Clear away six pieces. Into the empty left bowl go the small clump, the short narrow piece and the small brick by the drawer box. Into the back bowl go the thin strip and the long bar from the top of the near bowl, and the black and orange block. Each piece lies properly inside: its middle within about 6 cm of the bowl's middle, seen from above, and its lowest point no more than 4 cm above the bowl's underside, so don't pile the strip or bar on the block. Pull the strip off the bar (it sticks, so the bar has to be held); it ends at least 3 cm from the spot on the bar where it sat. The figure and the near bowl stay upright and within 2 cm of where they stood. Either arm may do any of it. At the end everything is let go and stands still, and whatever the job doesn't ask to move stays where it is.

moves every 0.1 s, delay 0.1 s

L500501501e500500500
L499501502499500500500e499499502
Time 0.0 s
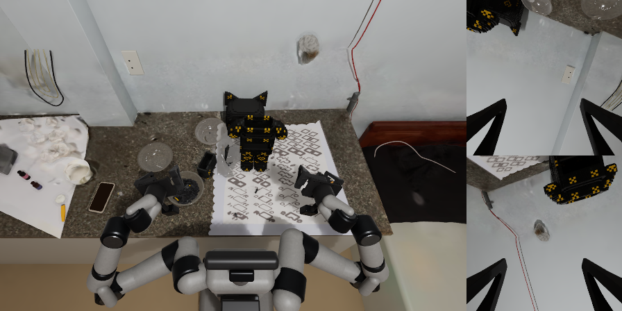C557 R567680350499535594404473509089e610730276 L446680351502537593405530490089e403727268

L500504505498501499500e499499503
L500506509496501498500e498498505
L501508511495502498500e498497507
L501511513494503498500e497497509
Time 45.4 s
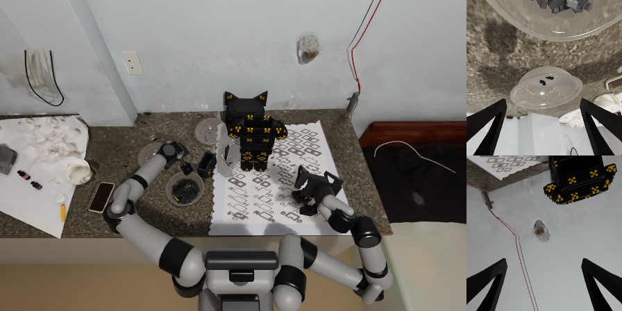C557 R566680350499535594404473509088e611727270 L428755405458589520432485428089e418684313

L521497496493516510500
L521496496493517510500
L522495496494517510500
L521497496494517511500
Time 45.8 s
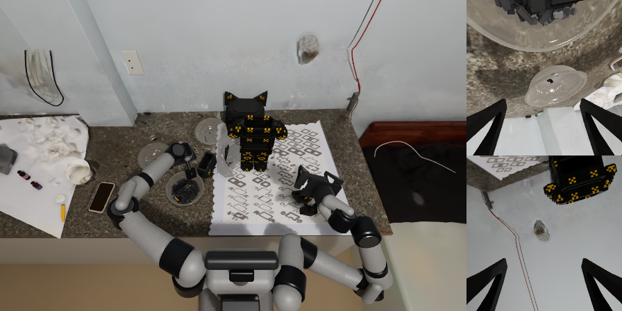C557 R566680350499535594404473509088e611727270 L435755403451585521422469445089e421683315

L521498497494516511500
L521498497494516511500
L521498496494517511500e517490509
L521499497493516511500e519489509
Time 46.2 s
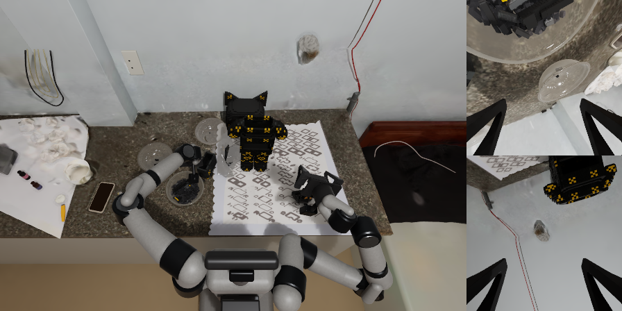C557 R566680350499535594404473509088e611727270 L442755400444579525419453466089e424683318

L522497500493516510500
L521497501492514510500
L518499499491513512500
L519501498490512512500e530492515
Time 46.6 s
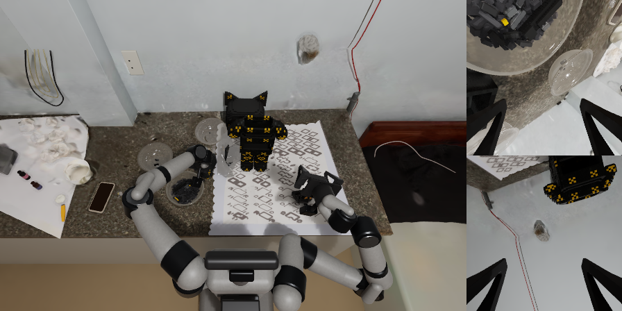C557 R566680350499535594404473509088e611727270 L449755398438573528422438489089e431680322

L520502497489512512500e535490514
L523499500490513511500
L525499501490513510500
L521503498490512511500
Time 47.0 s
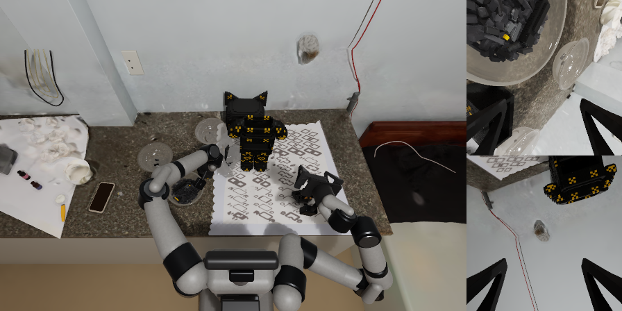C557 R566680350499535594404473509088e611727270 L455757396430566528434426511089e443679328

L521504498490512511500e538497511
L520506497489512512500e542496509
L523502499489513511500
L523501501490513511500
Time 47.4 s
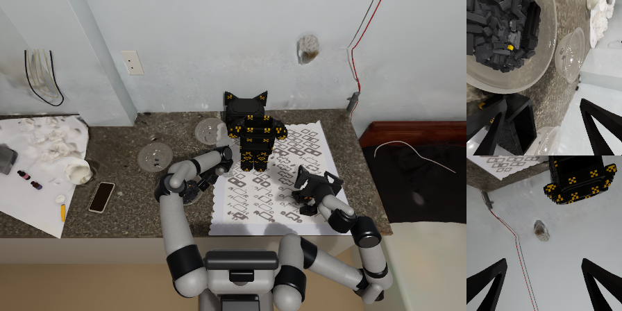C557 R566680350499535594404473509088e611727270 L461760394424558529450419532089e455680332

L517505500489512512500
L511512499491510510500e532507505
L510516499492508507500e529508503
L507512503496505503500
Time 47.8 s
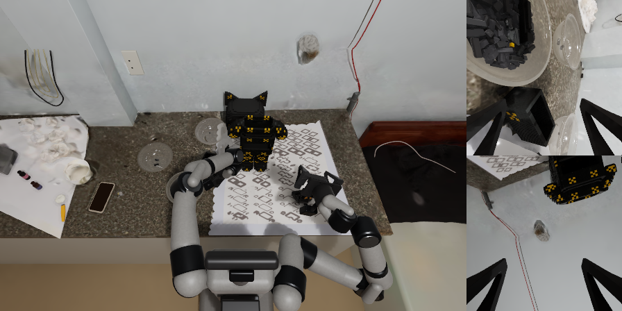C557 R566680350499535594404473509088e611727270 L466763393421551533468419549089e465682334

L504508505
L499511502
L498510501e510501499
L498508502e512499498
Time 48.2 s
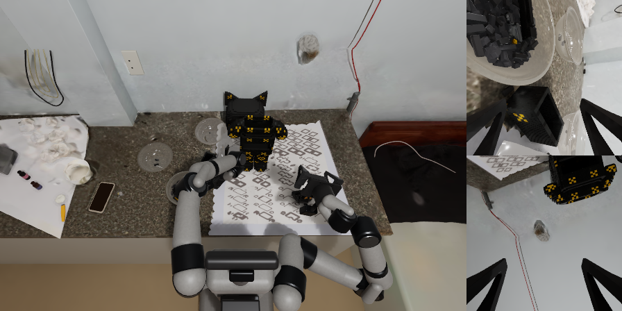C557 R566680350499535594404473509088e611727270 L466767394421551534470420552089e469685335

L501504504
L503503505
L501504503
L502503502
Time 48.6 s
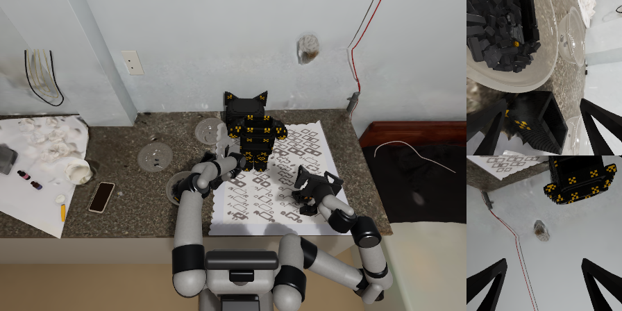C557 R566680350499535594404473509088e611727270 L464769395420550534472419552089e471685335

L503502501
L503501501
L503501501
L503501501
L503501501
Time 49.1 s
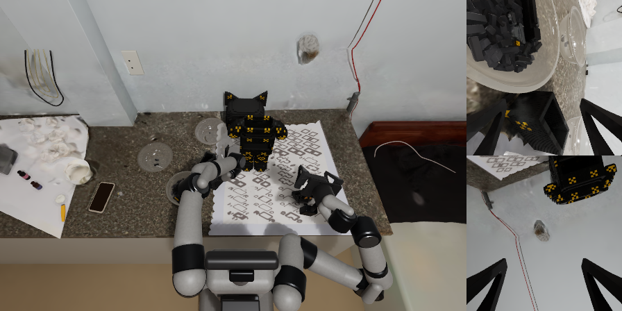C557 R566680350499535594404473509088e611727270 L464769395420550534471419552089e471686335

hold
hold
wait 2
L495503503
L491506506
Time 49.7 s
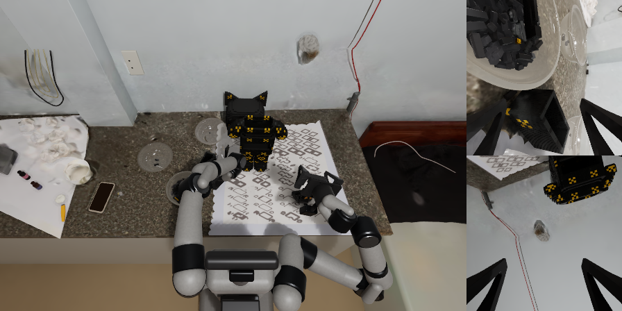C557 R566680350499535594404473509088e611727270 L465770395421550534471419552089e471686336

L488508505
L487507504
L488505503
L490503502
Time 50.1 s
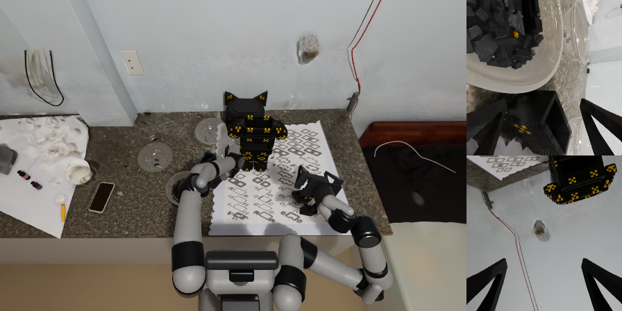C557 R566680350499535594404473509088e611727270 L462772398421551535471419551089e469689337

L490502501
L490501501
L490501501
L490501501e500500499
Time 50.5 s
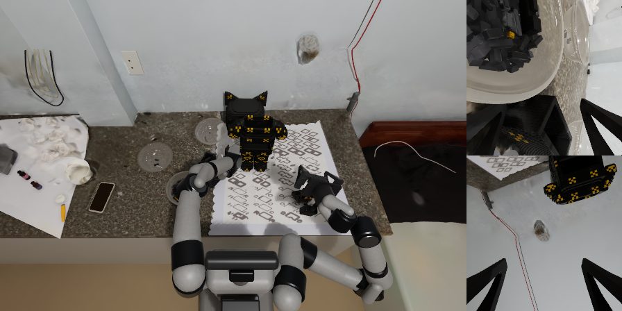C557 R566680350499535594404473509088e611727270 L460774399421551535471419551089e468690337

L490501501e501499499
L493498501
L498498500
hold
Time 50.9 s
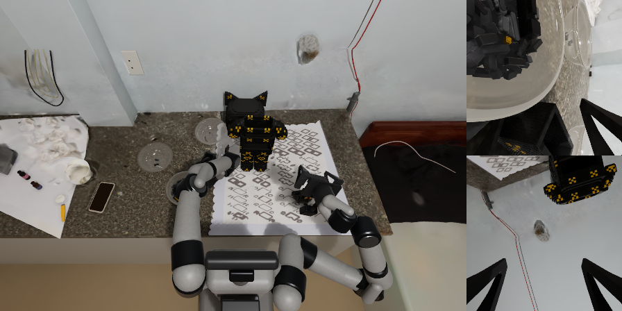C557 R566680350499535594404473509088e611727270 L458774399421552534470420551089e468690337

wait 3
L499501500
L500503500
L500505500
L499506500
L499507499
L499509498
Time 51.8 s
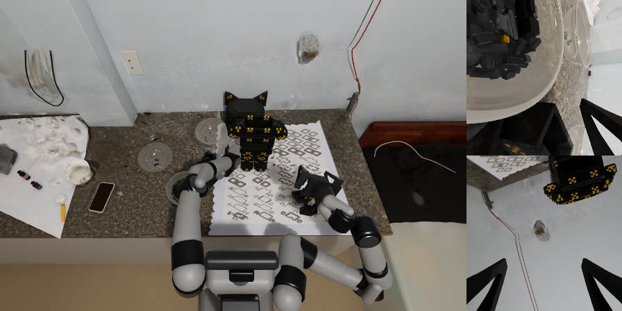C557 R566680350499535594404473509088e611727270 L458774400421551535471419551089e468690337

L500500500
L500500500500500500500
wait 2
L504501498
L508501496
L515501493
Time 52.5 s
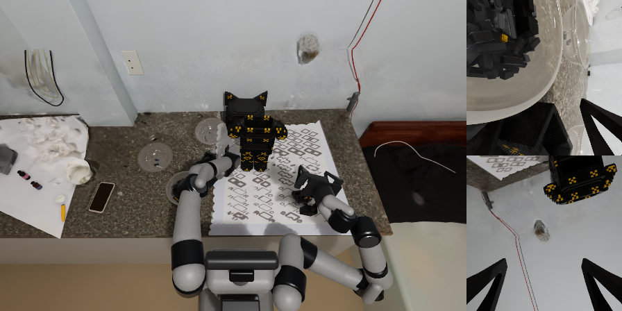C557 R566680350499535594404473509088e611727270 L458774400421550535471419551089e469690337

L521502491
L524502491
L523501491
L517501493
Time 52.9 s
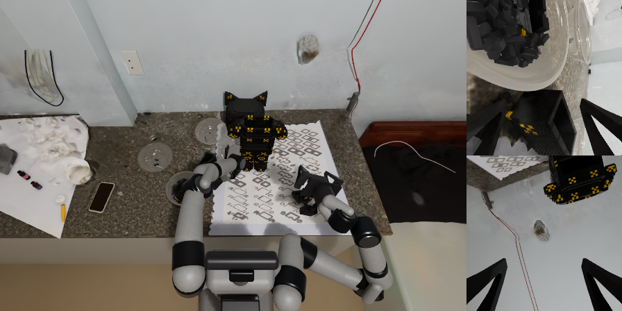C557 R566680350499535594404473509088e611727270 L465774397421550534471419551089e472690337

L513501494
L511501495
L511501496
L510501496
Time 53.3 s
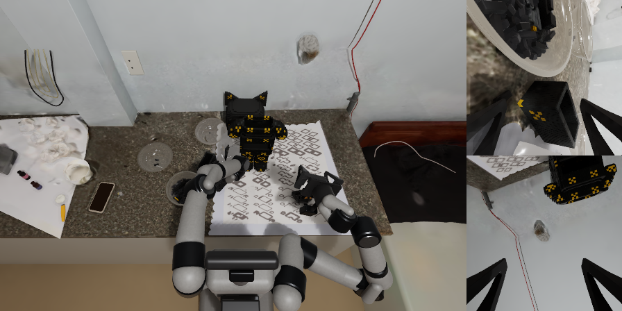C557 R566680350499535594404473509088e611727270 L469775395421550534471419551089e475689336

L507501497
L506501497
L508501497e510497497
L509501496e511497497
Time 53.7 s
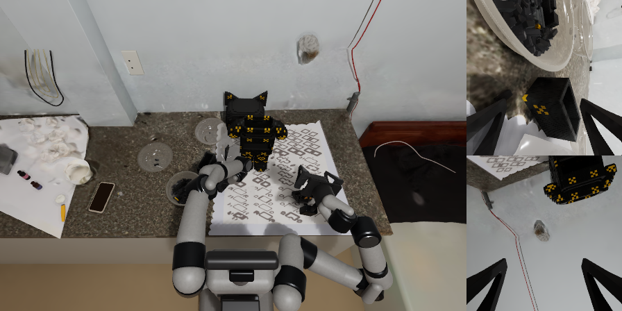C557 R566680350499535594404473509088e611727270 L471775394421550535472419551089e476689336

L508501498
L503500499
hold
hold
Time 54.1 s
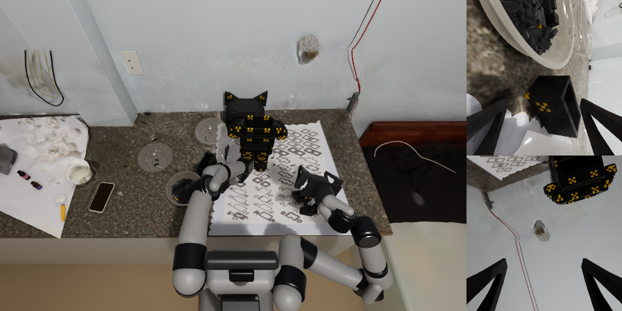C557 R566680350499535594404473509088e611727270 L472775393420549535473419552089e479688335

L501494499501498498500
L501488498502497497500
L500490498506494493490
L498495499510489490490
L497498499511487488486
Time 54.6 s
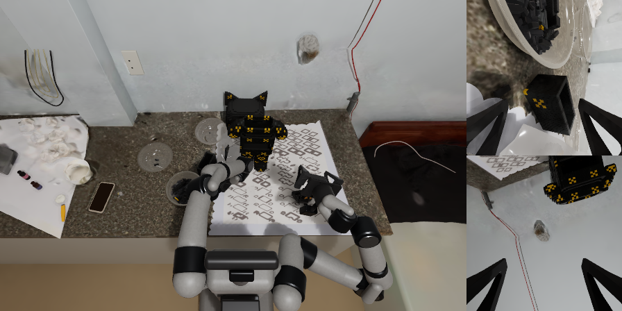C557 R566680350499535594404473509088e611727270 L474772392422553533464418545082e477684334

L497497499511488488492
L498497498510488488487
L498498498510488488491
L498499498510488488486
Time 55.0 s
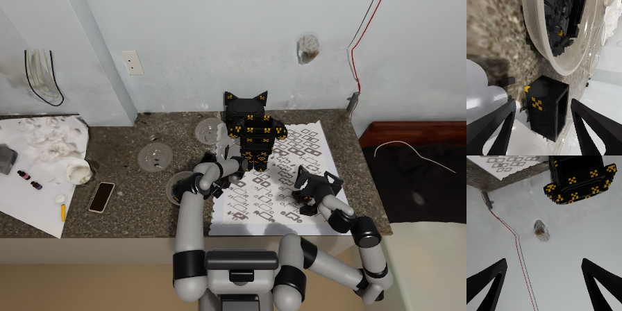C557 R566680350499535594404473509088e611727270 L474772392426561529444421525064e472679332

L498499498510488488492
L498498498510487488487
L499498498510488488492
L499498498510488488487
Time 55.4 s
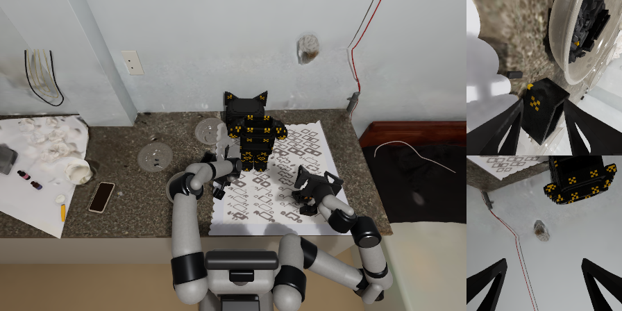C557 R566680350499535594404473509088e611727270 L474773391433569526429430503046e466675330

L499498497510488488492
L498498497510487489488
L498499498510487489493
L498499498508486489500
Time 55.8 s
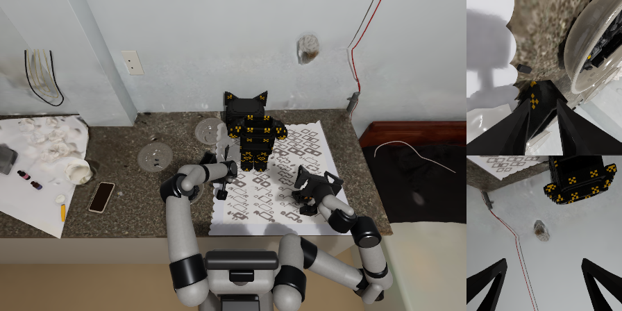C557 R566680350499535594404473509088e611727270 L475772390441576526419444480030e460672327

L498499497506484490500
L498499497506483490500e482501497
L500500496505484489500e482502498
L497503494504484490500
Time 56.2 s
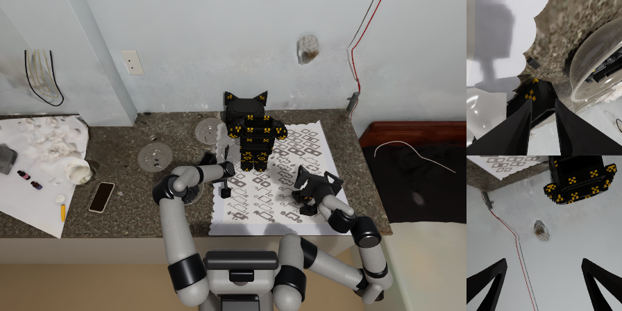C557 R566680350499535594404473509088e611727270 L476771390449583522419462455028e455671326

L496503495505483490500
L499503495505484490500
L499502495505484490500
L500502496505484489500
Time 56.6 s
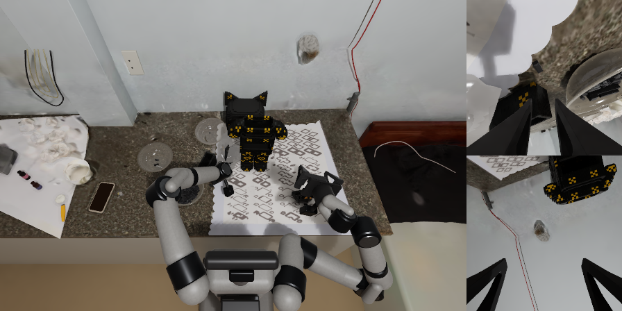C557 R566680350499535594404473509088e611727270 L474772389454587518426475437028e450672325

L500503496504484489500
L499503496504484490500
L500502496505484490500
L500504495505485490500
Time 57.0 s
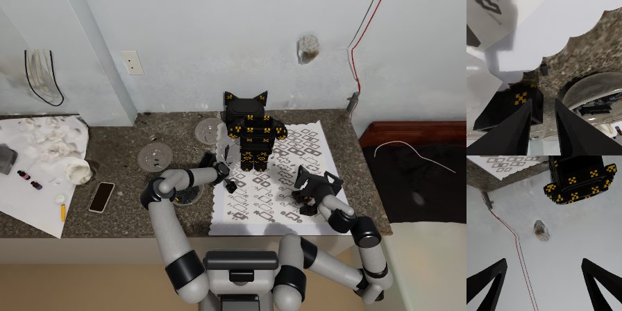C557 R566680350499535594404473509088e611727270 L475772389464592516440490421028e446673324

L499504495504486490500e483509499
L498509496501491494500e488510501
L497512497500496498500
L499511497
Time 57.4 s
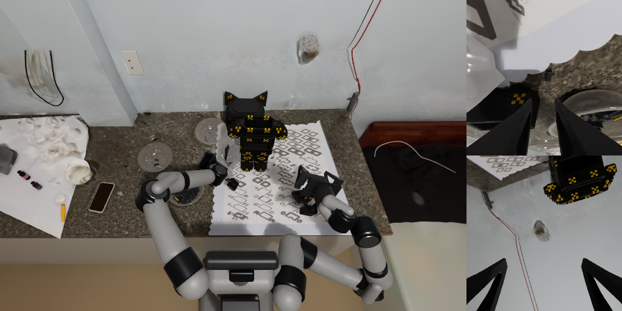C557 R566680350499535594404473509088e611727270 L476773388471594517452501412028e442675324

L499510498
L500510498
L500510499
L499510499
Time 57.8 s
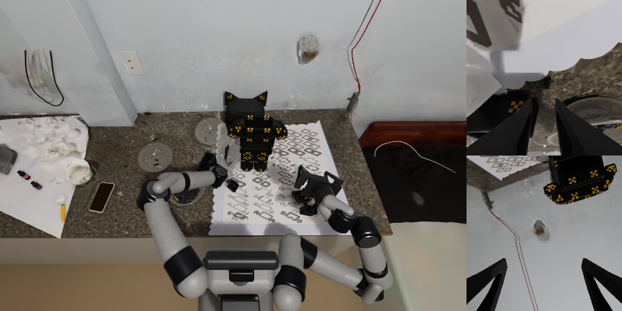C557 R566680350499535594404473509088e611727270 L476777387472595516453501412028e442677325

L499507499
L498504499
L498501500
hold
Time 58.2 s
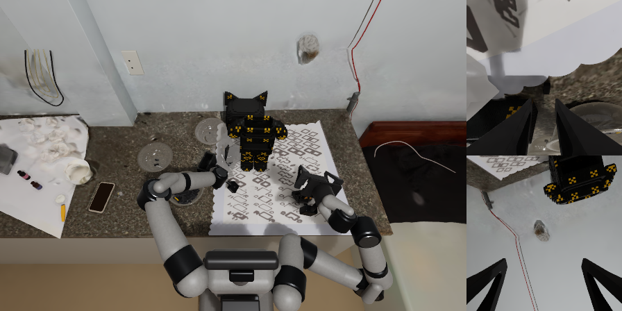C557 R566680350499535594404473509088e611727270 L476778387472595516453501412028e442678326

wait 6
L498503500502502505500
L497506500505504509500
L501505499504504508500
L505503500504504506500
L503503499504504506500
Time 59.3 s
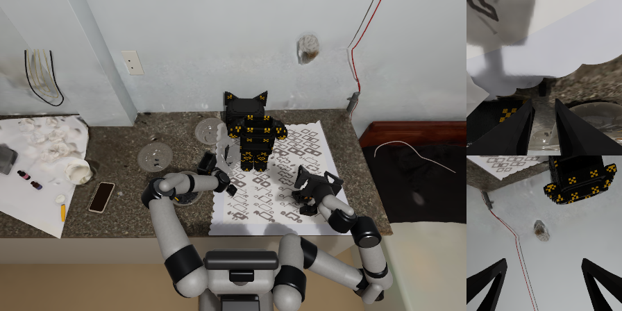C557 R566680350499535594404473509088e611727270 L473781387463590521451500413028e445679328

L503503498503503505500
L505503499501502502500
L505505500
L503504499
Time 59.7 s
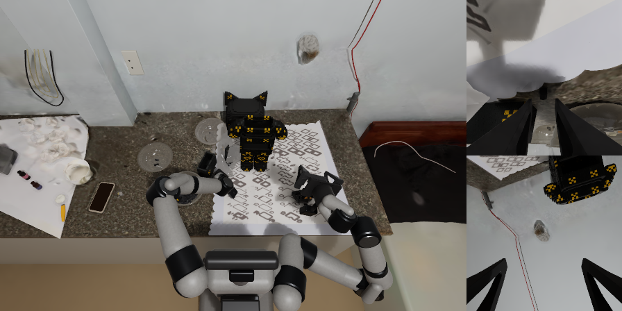C557 R566680350499535594404473509088e611727270 L474782387458587525448500415028e448680329

L501506499
L502506500
L502507500
L502507499
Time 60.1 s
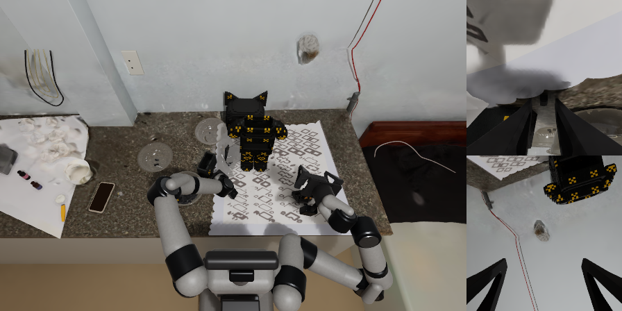C557 R566680350499535594404473509088e611727270 L474784387458587525448500414028e448681330

L502507499
L500500500
L500500500500500500500
L500499500
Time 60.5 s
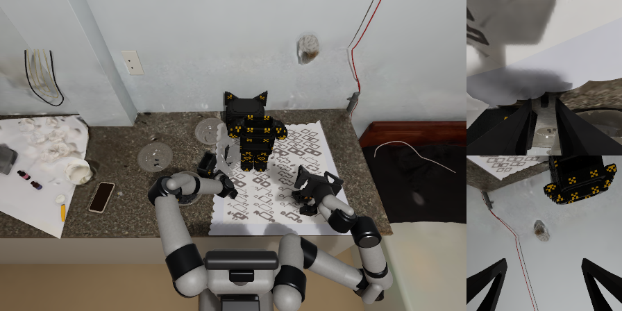C557 R566680350499535594404473509088e611727270 L474784387458587526449500414029e449681330

L501499499
L501498498
L500498499
hold
L501499498499501500500
L501499497498502500500
L501498498498502500472
L501498499499502500472
L501499498499501500486
L501499498499501500495
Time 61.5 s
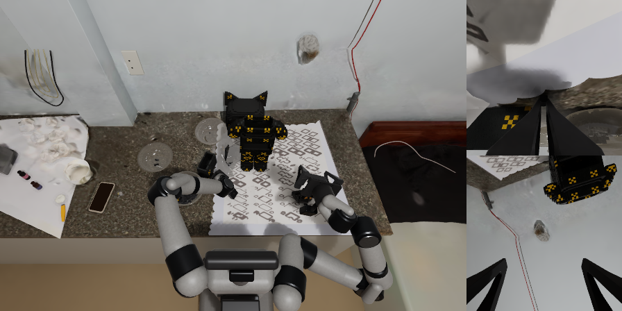C557 R566680350499535594404473509088e611727270 L474784387458587526448500415006e449681330

L501500499499500500495
L500499500500500500495
L500485500
L500471500
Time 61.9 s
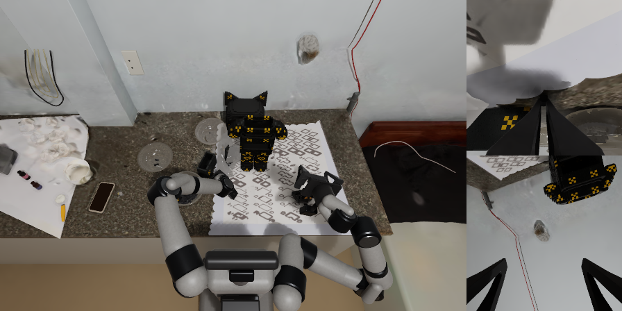C557 R566680350499535594404473509088e611727270 L474783386458587525447499415006e448679328

L499460502
L500459502
L501475501
L500491500
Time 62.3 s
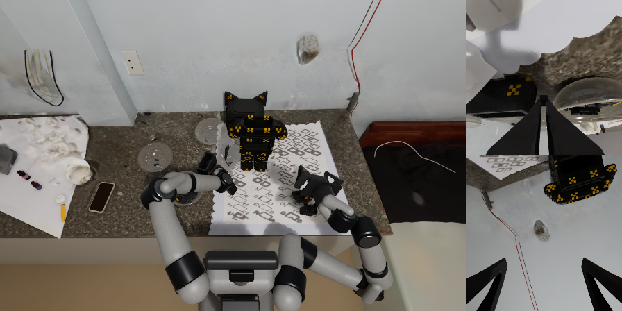C557 R566680350499535594404473509088e611727270 L473768388457586527447500415006e447672324

L500502498
L501502497
L501502498
L501502498
hold
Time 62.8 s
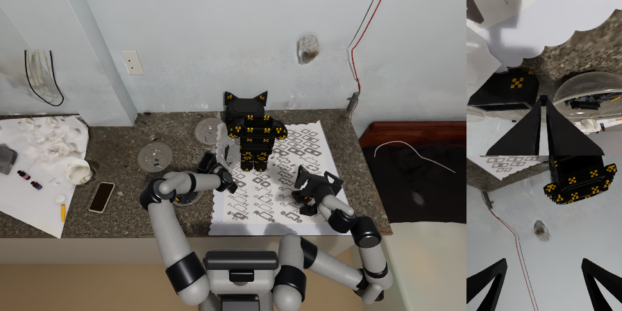C557 R566680350499535594404473509088e611727270 L473768388457586527447500415006e447670323

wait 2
L491497506
L482492514
L473486522
L471483525
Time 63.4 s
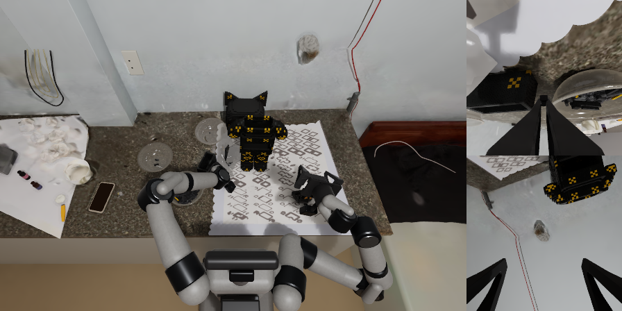C557 R566680350499535594404473509088e611727270 L470768389458588524447498416006e445670322

L471484523
L472483524
L470484523502498499495
L470485522503496497495
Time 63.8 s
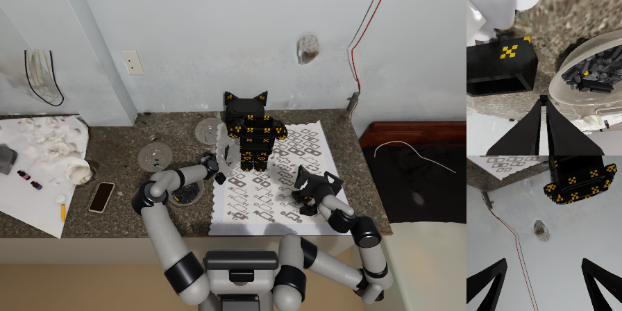C557 R566680350499535594404473509088e611727270 L459763397458588524447498415006e442670320

L468488521504494496495
L468492519504494495495
L468494518504494495495
L467494518503494495495
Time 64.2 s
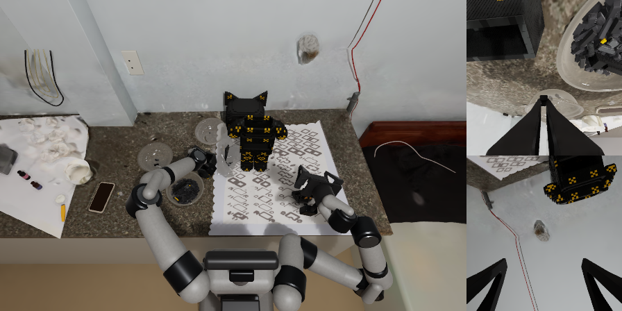C557 R566680350499535594404473509088e611727270 L448759405462589525453504412006e437671318

L466496517503493494495
L466497515504492493495e484511498
L465500513504491493495e484512499
L462502511503490493495
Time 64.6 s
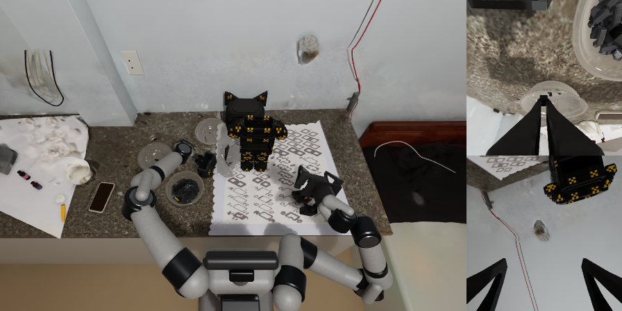C557 R566680350499535594404473509088e611727270 L436757411468591525463512408006e433674318

L462503511503490493495
L464504510504490492495
L465504509504490492495
L464506507503490492495
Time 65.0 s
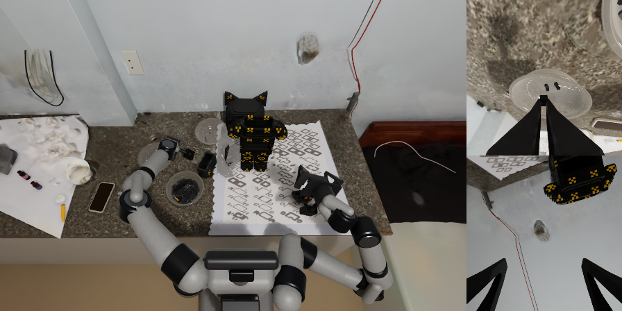C557 R566680350499535594404473509088e611727270 L421758415475594525478519404006e428679318

L463508506503490492495
L464509505502490492495
L464511504502489492495
L465512503502489492495
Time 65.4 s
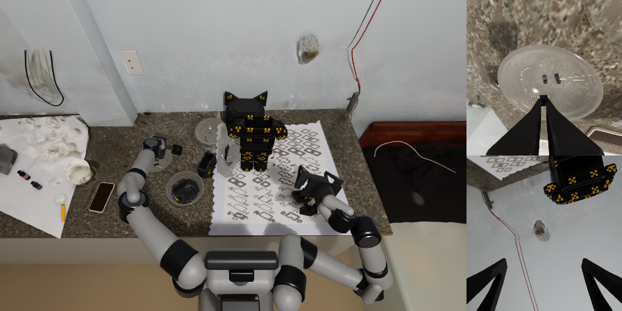C557 R566680350499535594404473509088e611727270 L409761418482595525492524403006e426684320

L467516501501490493495
L470520501501491493495
L482528501501495496495e497522508
L495536501e498522508
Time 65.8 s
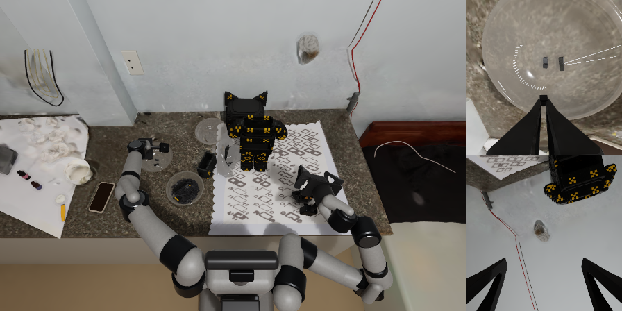C557 R566680350499535594404473509088e611727270 L396766418489596525508526404006e425690322

L501535500
L501527500
L500518503
L500515503
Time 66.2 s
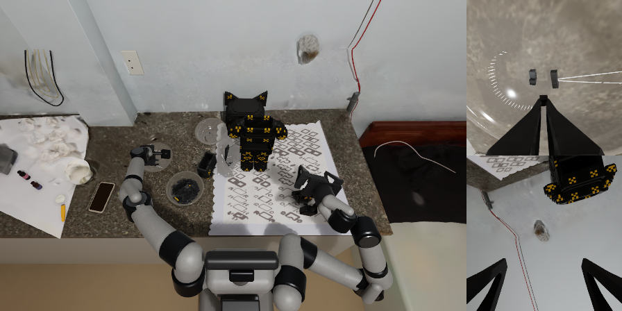C557 R566680350499535594404473509088e611727270 L396779418490597524508525404006e425697325

L501509503501500500514
L500505501500500500514
L499499502500500501511
L499498502
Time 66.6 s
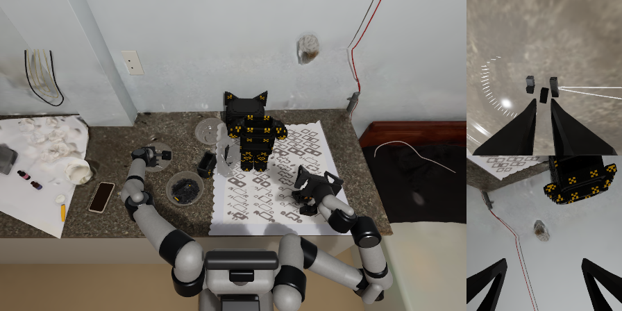C557 R566680350499535594404473509088e611727270 L396782418490596524509525404018e425699326

L500498503
L499498502
L499499502
L500484501
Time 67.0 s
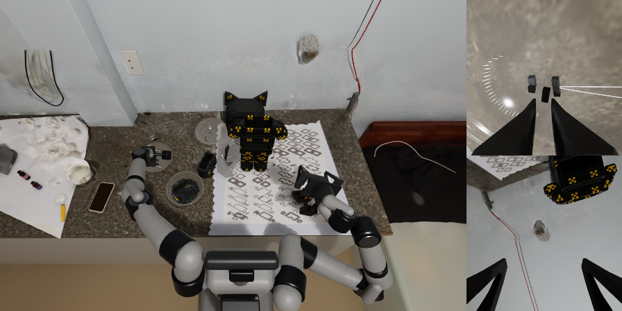C557 R566680350499535594404473509088e611727270 L396782418489596524508525404018e426699326

L501468501
L500453503
L495450501
L494470499
